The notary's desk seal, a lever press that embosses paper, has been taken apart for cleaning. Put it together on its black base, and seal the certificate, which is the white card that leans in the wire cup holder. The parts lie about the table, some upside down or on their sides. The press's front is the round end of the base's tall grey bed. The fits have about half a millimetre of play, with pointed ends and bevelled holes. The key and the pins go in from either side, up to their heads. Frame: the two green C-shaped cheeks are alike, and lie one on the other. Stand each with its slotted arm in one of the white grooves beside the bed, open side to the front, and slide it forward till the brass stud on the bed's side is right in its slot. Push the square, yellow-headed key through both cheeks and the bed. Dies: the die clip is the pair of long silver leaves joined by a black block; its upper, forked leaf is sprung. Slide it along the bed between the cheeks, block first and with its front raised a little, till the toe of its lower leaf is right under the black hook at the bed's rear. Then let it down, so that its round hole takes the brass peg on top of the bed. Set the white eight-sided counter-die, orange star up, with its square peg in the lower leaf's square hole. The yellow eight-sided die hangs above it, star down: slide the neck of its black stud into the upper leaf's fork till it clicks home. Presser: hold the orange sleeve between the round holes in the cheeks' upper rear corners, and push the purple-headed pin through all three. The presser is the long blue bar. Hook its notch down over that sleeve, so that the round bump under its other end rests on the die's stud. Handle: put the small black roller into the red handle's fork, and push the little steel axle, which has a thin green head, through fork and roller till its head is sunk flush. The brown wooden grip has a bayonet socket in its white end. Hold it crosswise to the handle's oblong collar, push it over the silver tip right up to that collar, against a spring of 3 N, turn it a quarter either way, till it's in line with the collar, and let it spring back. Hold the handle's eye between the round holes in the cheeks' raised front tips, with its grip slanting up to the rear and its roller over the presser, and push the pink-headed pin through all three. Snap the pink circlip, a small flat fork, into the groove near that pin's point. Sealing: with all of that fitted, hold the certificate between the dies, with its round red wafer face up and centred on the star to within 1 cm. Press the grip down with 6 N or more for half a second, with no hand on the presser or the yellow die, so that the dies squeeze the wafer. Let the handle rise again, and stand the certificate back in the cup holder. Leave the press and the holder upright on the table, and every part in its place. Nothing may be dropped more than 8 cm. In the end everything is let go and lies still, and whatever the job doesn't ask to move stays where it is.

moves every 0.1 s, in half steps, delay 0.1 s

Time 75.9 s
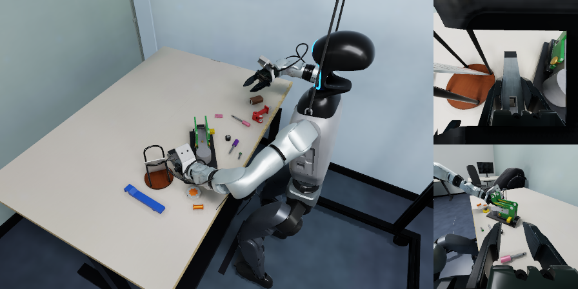C546 R532665481419516444443501582036e608658485 L467706420449550570582501558030e515652362

hold
hold
hold
R497508496513504506486 L500490500
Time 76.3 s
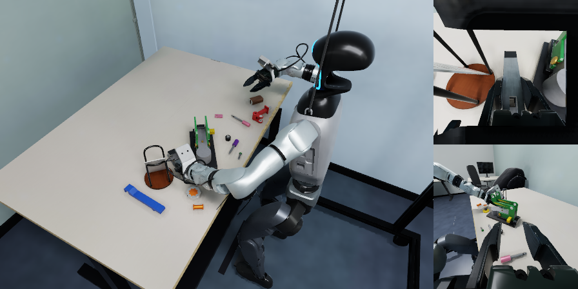C546 R532665481419516444443501582036e608658484 L468706420449550570581501558030e515652362

R494512493528510511486 L500478500
R492516489541512515491 L503460499
R490512489547512518500 L502444501
R490510489544510519500 L506424501505498504490
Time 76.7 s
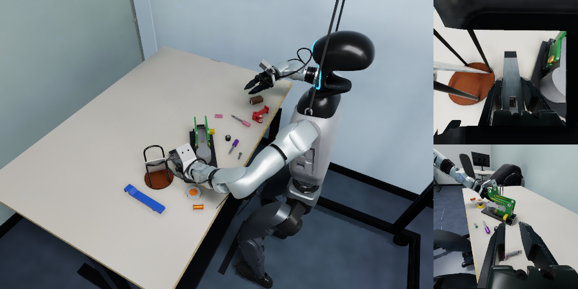C546 R532668480415520451448486584023e610659483 L469704419451553569582501558030e515649360

R490510489541510517500 L513412502506498507490
R493506492531508515500 L514422502506498507490
R493506492528508511500 L519420507506502505490
R494508493528508511500 L521416508506502505490
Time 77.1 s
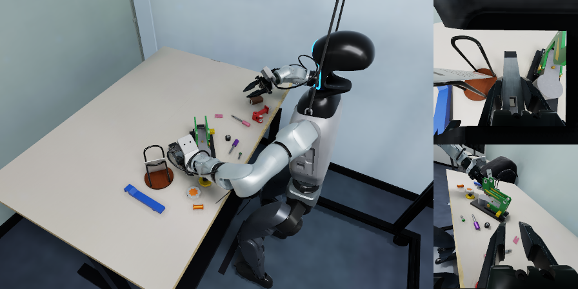C546 R531670478411522460455464582023e613660481 L471692417449551569581502559030e518641356

R495510491530508512500 L520406505507502508490
R495512491530508512500 L525408517508506506490
R494512490530508512500 L528410525507510503490
R494514488528508511500 L528412529507512503490
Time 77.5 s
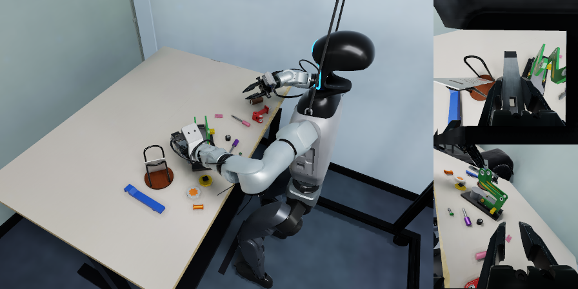C546 R530672477407522469462448576023e614661479 L474679418448549570582503558030e521633353

R494514488528508511500 L532420535505516503490
R495514487529508509500 L535426543505520503490
R495514487529506509500 L535428548505522503490
R494516488529508509500 L538436551505522503490
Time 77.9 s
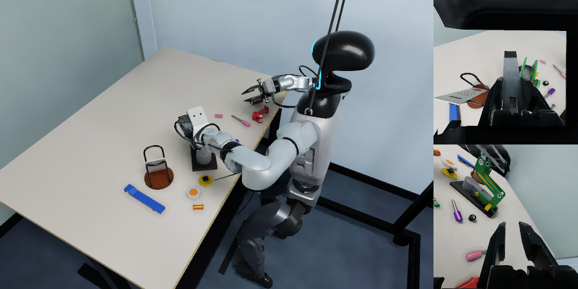C546 R529673476405520478470433568023e615663478 L480666424456547576587503549030e522629352

R496516489529508509500 L541444557507524503490
R497516488529508509500 L544450561506526505490
R497516488529508509500 L546458562507526508490
R495516487529508509500 L550466563507528508490
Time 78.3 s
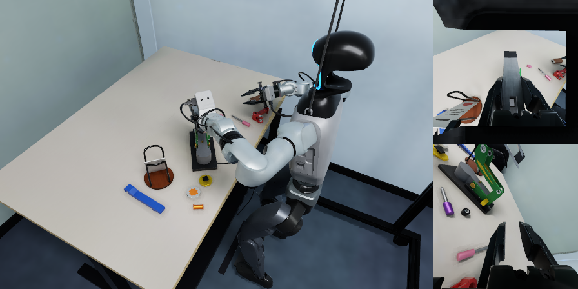C546 R528676475403518486477420556023e616665476 L488658434467545583594503535030e519629355

R495516487529508509500 L550472563507528508490
R496516485529508509500 L547484564506526510490e464530538
R496514485528508511500 L545498564507524512490e465536541
R496512485528506511500 L546502562507524512490
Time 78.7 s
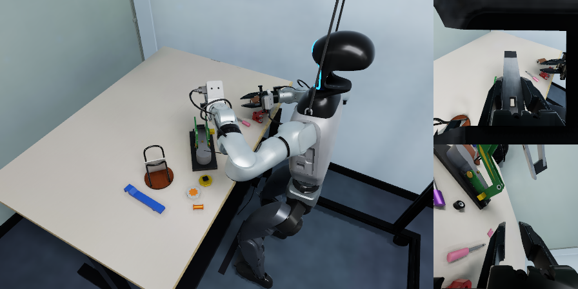C546 R527678474401514495485411543023e616667474 L498657445483543589598503518030e514633361

R494512484530506512500 L538510556508520515490
R494512484530506512500 L535530552506520512490
R496514485529508509500 L532542549505516509490
R496516485529508509500 L528544549505516509490
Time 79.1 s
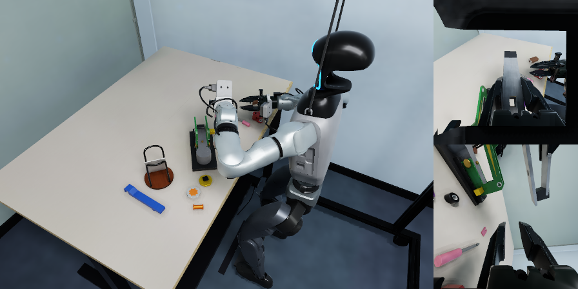C546 R526680473400507501493404527023e615671472 L506663455493541591600507504030e509640369

R496514485529508509500 L523546544506512507490
R496512485526506510500 L517542539506510505490
R498508486519504507500 L509524527506506505490
R497508483519504507500 L509514524506506505490
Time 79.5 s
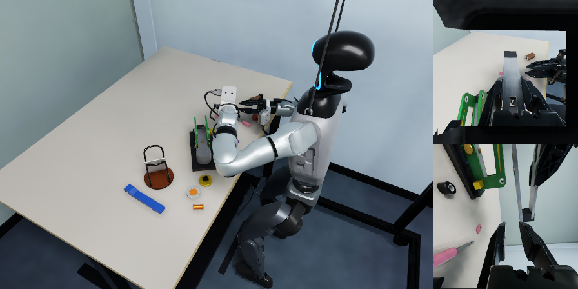C546 R525682472400502507499401513023e614674470 L510672461499541591600507498030e507646375

R497508483519504507500 L508512521505506504490
R497508483519502507500 L509514522505506503490
R499506484514502507500 L507510519505506503490
R499504484513500506500 L507504517505504503490
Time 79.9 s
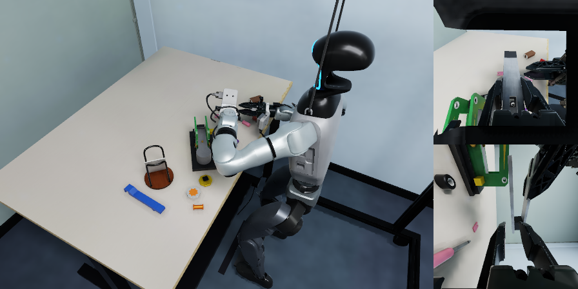C546 R525684471401497510503400500023e613676467 L512678464502541591600508494030e507650378

R498502486509500504500 L507496514505504503490
R493502488507500503500 L504492506505504503490
R486500487505500504500 L502488501507502503490
R485502486505500504500 L504488497508504502490
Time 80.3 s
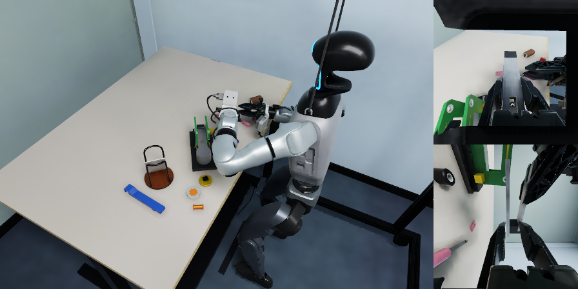C546 R524684471401494512505400494023e612677467 L512680465503541591599508493030e507651379

R485502486505498503500 L505486498508504502490
R491502487 L504484502507504503490
R495500487 L503482504505502503490
R498502486 L503484504505502503490
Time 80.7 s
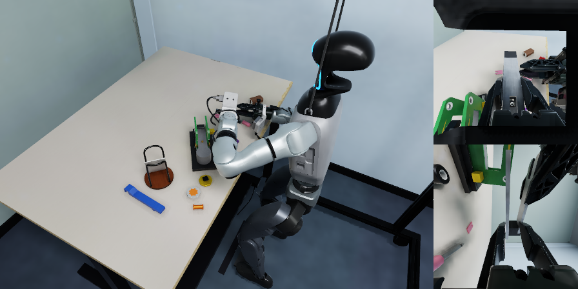C546 R522684471401493512506401491023e609679467 L512681464504541591599508492030e508651378

R498500486 L502484505505502503490
R498500486 L502484505505502503490
R498500486 L502484505
R499498488 L502486505
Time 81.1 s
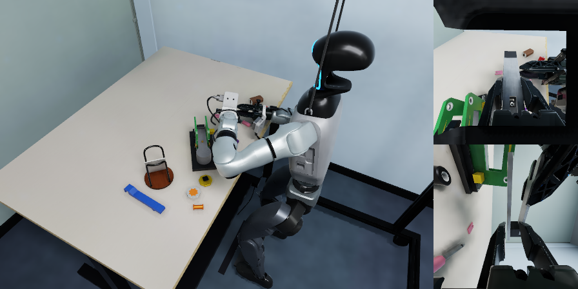C546 R521685471401493512506401491023e609679466 L513680464504540591599508492030e508651378

R500498491 L501490503
R500498496
hold
hold
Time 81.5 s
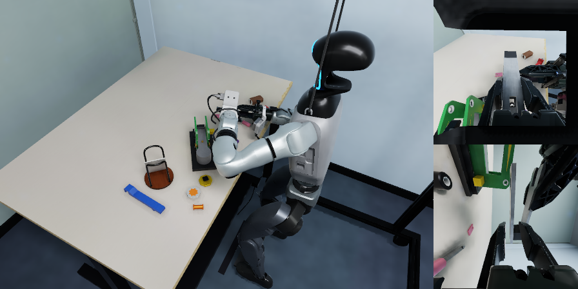C546 R521685470401493511506401491023e609679466 L513679465505539592599509491030e508651378

hold
R489498504
R480496508502502501500
R475498510
R484504510502502496500
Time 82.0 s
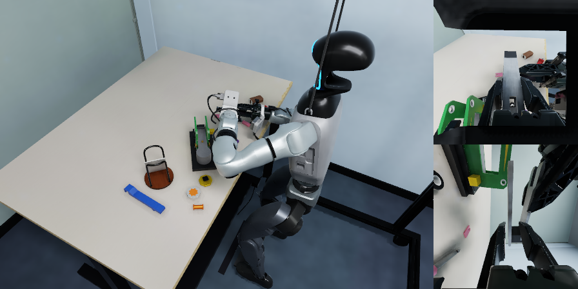C546 R519683470401491511508401491023e607680467 L513678465504539592599509491030e508651378

R487504509
R486504507
R486504507
R484504506
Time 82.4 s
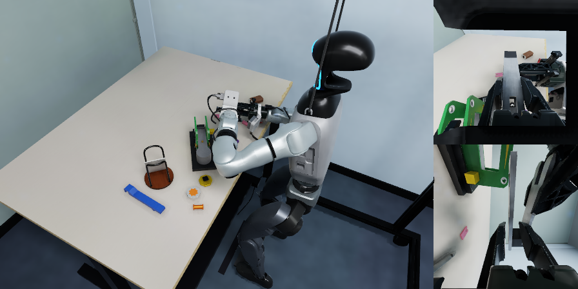C546 R516683471401492511507401489023e605680467 L513678465504539592599509491030e508651378

R484504506
R487504505
R494504504
R496504503
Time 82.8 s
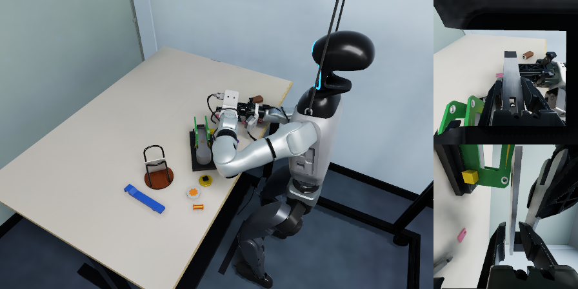C546 R514683472401492511507401489023e602681468 L513678465504538592599510492030e508651378

R499502502500500500478
R499502502500500500478
R499502502500500500490
R499502502498500499495
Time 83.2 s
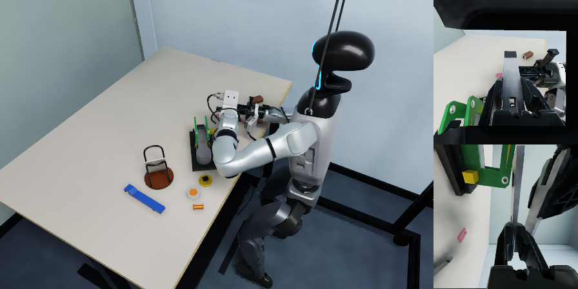C546 R514683472401492511507401489006e602681468 L513678465504538592599510492030e508651378

R499502502498500499495
R499502502498500499495
hold
hold
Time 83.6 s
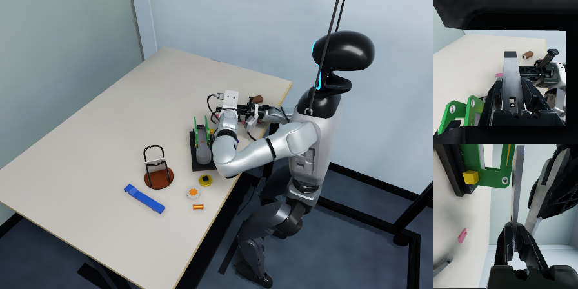C546 R514683472401492511507401489006e602681468 L513678465504539592599509492030e508651378

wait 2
L500502500500500500515
L500502500500500500515
L499496488500500500513
R501492498 L497494474
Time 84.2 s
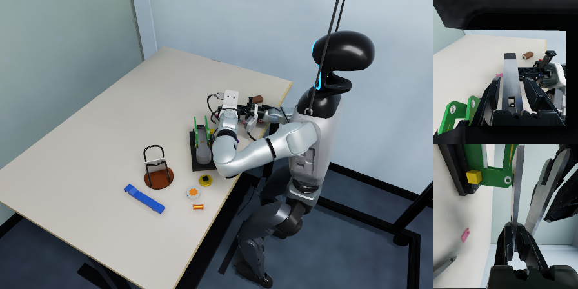C546 R514685472401494511505401490006e602681468 L513678465504538592599510492042e508651377

R501492498 L498490468
R501494498 L499488473
R500494500 L501490479
L500494487
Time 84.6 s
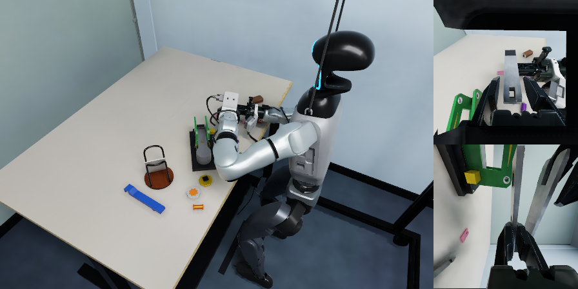C546 R514684472401493511506401490006e602681468 L512676460503539592599511492043e508649373

L500496487
L498496486
L497496483
L497494483
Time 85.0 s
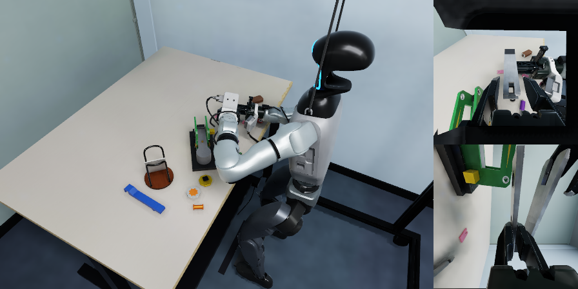C546 R514684472401493511506401490006e602681468 L512675458504538592599511492043e509647371

L498496486
L500498491
hold
hold
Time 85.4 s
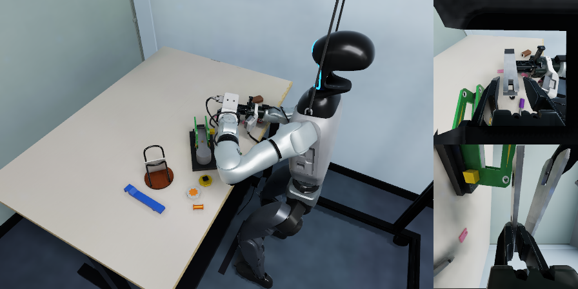C546 R514684472401492511506401490006e602681468 L512674456504538592599511491043e509646369

L496502498
L496502498
L496502498
L496502498
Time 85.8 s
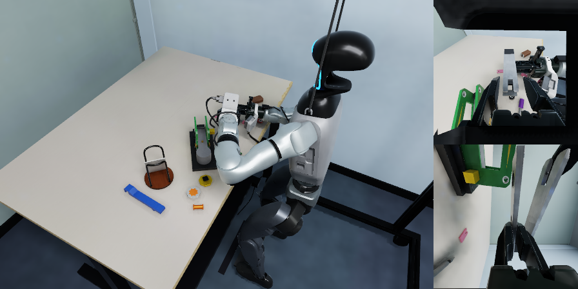C546 R514684472401493511506401490006e602681468 L512674456504538592599510491043e509646369

hold
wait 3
L491486482508498511506
L481472466517496521506
L476456458524496529500
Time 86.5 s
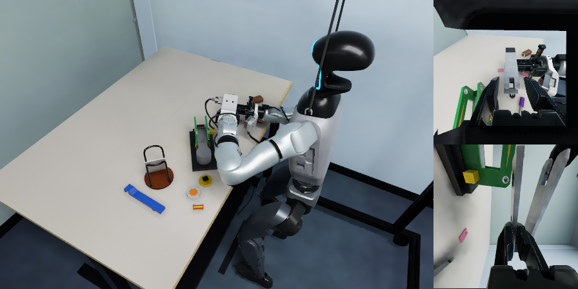C546 R514684472401492511506401490006e602681468 L510674453502537593599512494047e511646367

L480448459527498531500
L480446459529498532500
L480444459529498532500
L481444460529498532500
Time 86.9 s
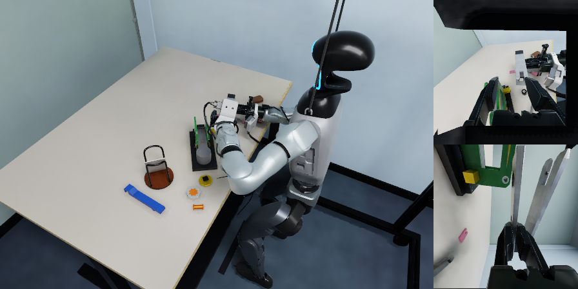C546 R514684472401492511506401490006e602681468 L504667445492524597596529501049e516642357

L480446459527498531500
L484464482521500521500
L492476503514500513500
L498490514506500505500
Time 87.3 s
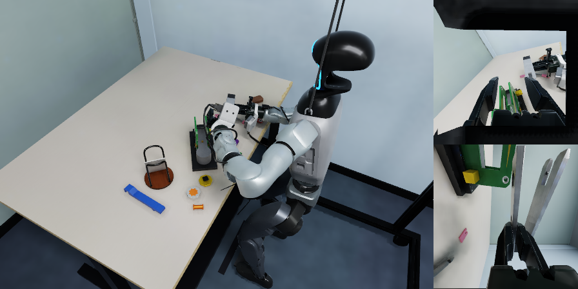C546 R514684472401492511506401490006e602681468 L501660440488509599591542507049e520638353

L498496508
L498502504
hold
hold
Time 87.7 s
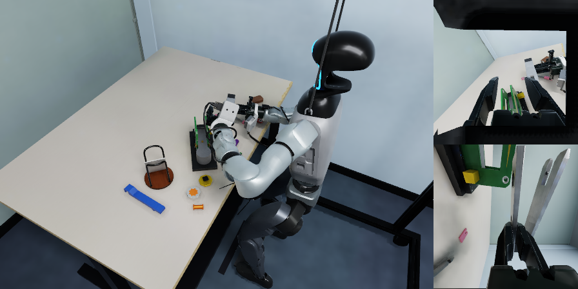C546 R514684472401492511506401490006e602681468 L500659441488508599590543508049e519639354

hold
hold
R507474517505498504495
R517446535509498509495
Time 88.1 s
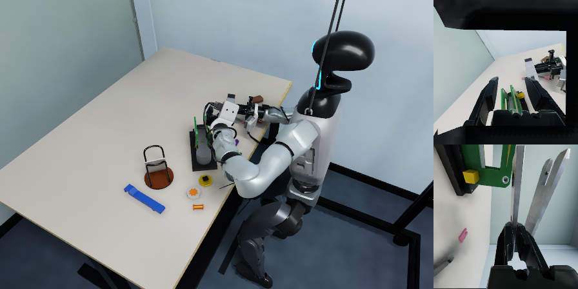C546 R514683472401492511507401489006e602680469 L500659441488508599590543508049e519639354

R511410532517496521495
R500392518519494529495
R483390490524492534495
R474398472528494535495
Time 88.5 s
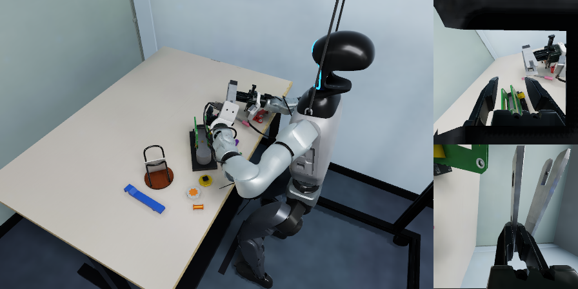C546 R515669476402479506519404478006e602677474 L500659441488508599590544508049e519639354

R466428455524496529495
R465458452519496520495
R469482459514498513495
R473490467511500510495
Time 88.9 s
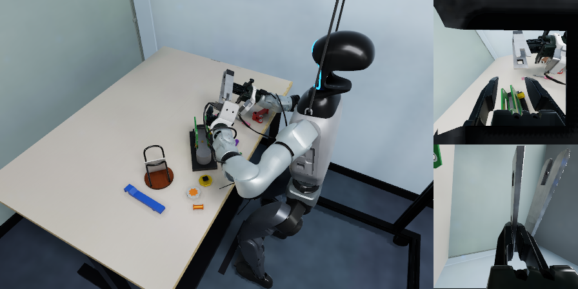C546 R509655469408461498537413468006e594678474 L500659441488508599590543508049e519639354

R478496472508500506495
R483502476505500503495
R484506482
R487506485502502501495
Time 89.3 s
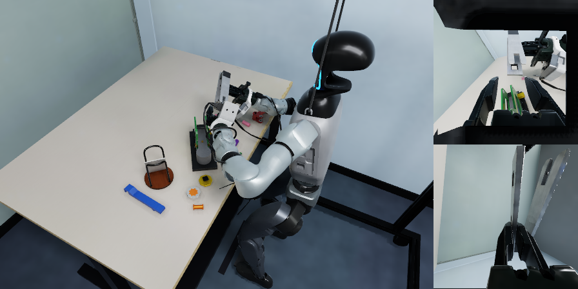C546 R505654464410458495541416464006e589680473 L500659441488508599590543508049e519639354

R487504485
R489504486504500502495
R489502486
R490502489
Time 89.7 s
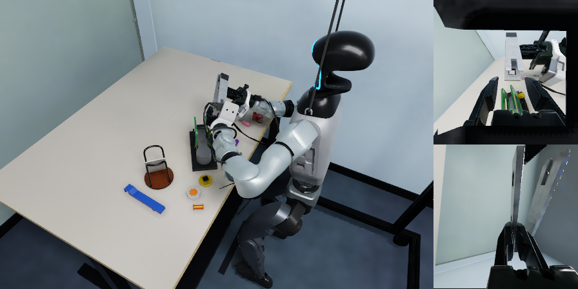C546 R503655462410457495542417463006e587681472 L500659441488508599590543508049e519639354

R493502492
R495502496
R496502498
hold
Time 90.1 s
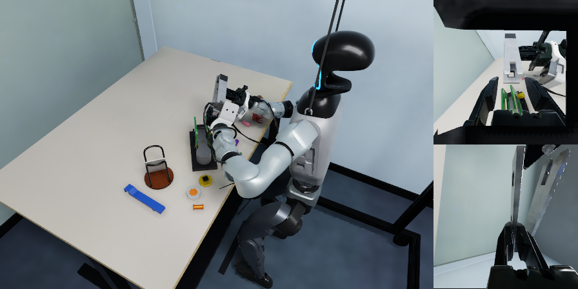C546 R503655461410457494542418462006e586681471 L500659441488508599590543508049e519639354

hold
hold
hold
hold
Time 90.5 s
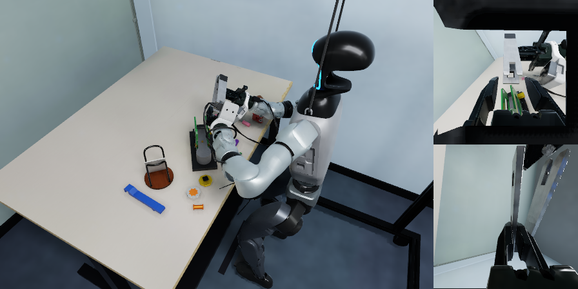C546 R502655460410457494542417462006e585681471 L500659441488508599590543508049e519640354

hold
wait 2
L500500513
L498500523
L496504527
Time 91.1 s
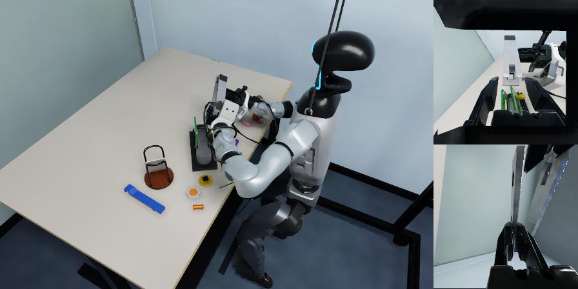C546 R502655461410457494542417462006e585681471 L500659442488507599590543508049e519640354

L494506517
L496506514
L497504512
L496504514
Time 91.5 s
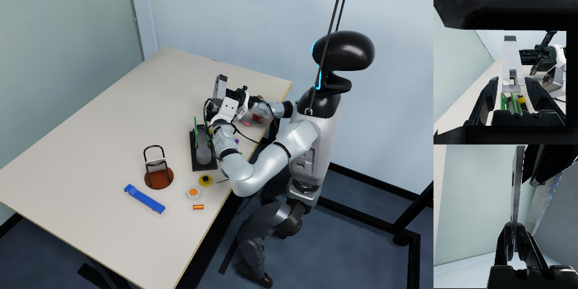C546 R502655461410457494542417462006e585681471 L500659446488507599590543508049e516643357

L496504514
L495504515
L497504512
L497504505
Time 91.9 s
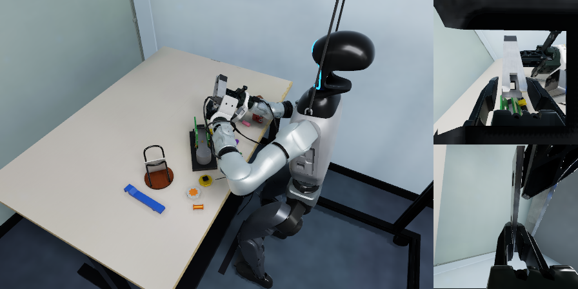C546 R502655461410457494542417462006e585681471 L500659449488507599590543508049e515644359

hold
L498500499499498502460
L498500499499498502460
L500500500500500500464
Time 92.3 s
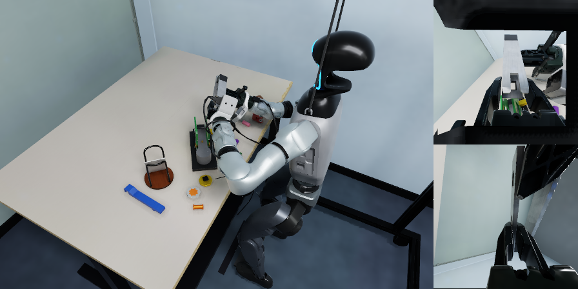C546 R502655461410457494542417462006e585681471 L500659449487507599590543508035e515644359

L500500500500500500467
L500500500500500500467
L500500500500500500467
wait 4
R500498500499500502515
R500498500499500502515
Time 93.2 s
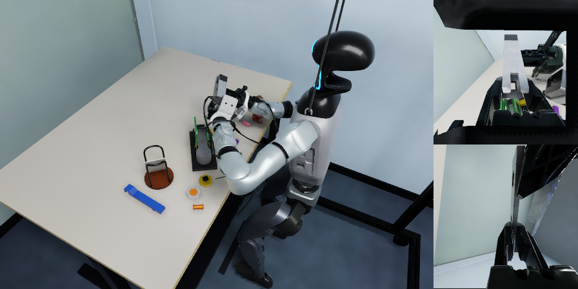C546 R502655461410457494542417462007e585681471 L500659449487507599590543508034e515644359

R511504501500500500512
R522510500
R538518500
R544522501 L500496500
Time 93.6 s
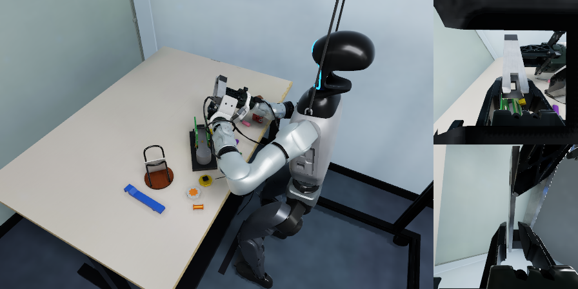C546 R505656461410456495542417463020e588681471 L499660449487508599590543508034e515644359

R542524505489496495500
R536520504478492490500
R525518508466488484500
R518516509463486480500
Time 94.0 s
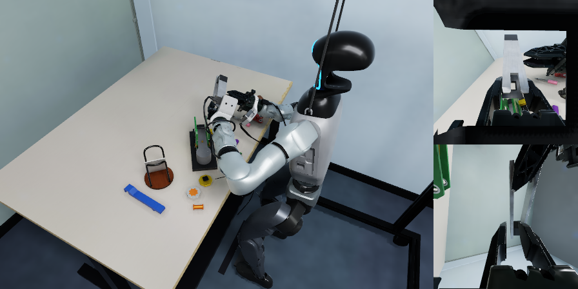C546 R511659461409459495540414469020e595681471 L500660449487508599590543508034e515644359

R513518510461486479500 L508506473496496498490
R511518510460486477500 L518514444494494495490
R506514507470490484500 L519510451496496494490
R506512505476492486500 L524504454500498491490
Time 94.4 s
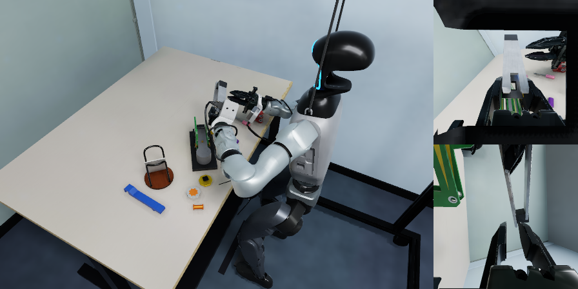C546 R514661462405469496532406491020e600679472 L500662443484512598590543509034e518641355

R506514505476492486500 L524508445500498491490
R508516506475490483500 L524520427494494490490
R508514506473490483500 L527520429495494487490
R508516506473490483500 L527522429495492487490
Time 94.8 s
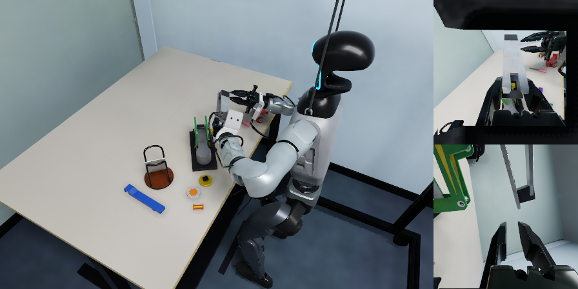C546 R515662463403475496525403505020e602677473 L504665432482516597592539511034e524633350

R509514504470490484500 L523526429494492484490
R509516504470490484500 L519534427493490481490
R509514504470490484500 L511540426490486480490
R510514507473490483500 L509546425486484478490
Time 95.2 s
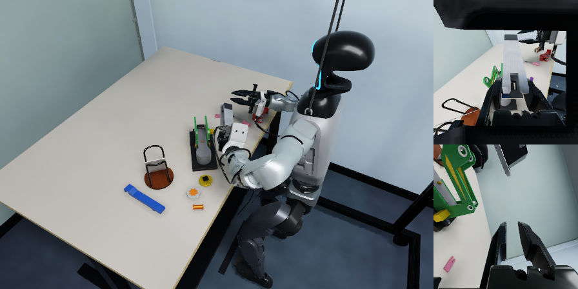C546 R516664464402483494516404521020e604676474 L507669420478521595594532514034e529625349

R510514507473490483500 L507550426484482477490
R511516505470488484500 L505554425483480474490
R509514504472490484500 L501550434484482477490
R511516505468488483500 L497556437481480475490
